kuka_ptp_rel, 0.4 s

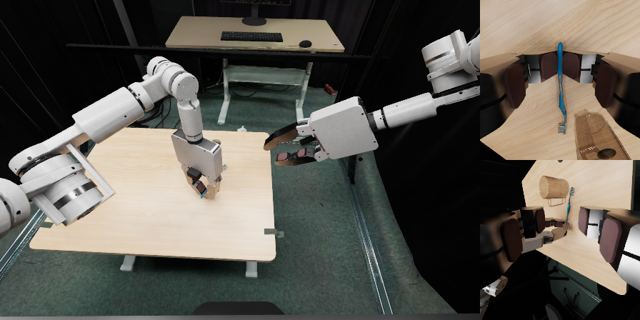R joints 30 87 78 74 -107 -66 142, 570 -115 203, 22 76 -61, -18 -58 -79, 61. L joints -148 -99 142 -53 142 -99 -16, 546 123 4, 0 0 -100, 54 84 0, 14. Torso joints 138. Base. Camera 63 -2 732, 67 -1 -74, -1 -100 1

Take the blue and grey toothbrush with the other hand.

R: GRIP(61.1)
L: PTP_REL {A1 -0.42, A2 0.00, A3 -0.02, A4 -0.01, A5 -0.03, A6 -0.48, A7 -0.28}
L: GRIP(13.9)
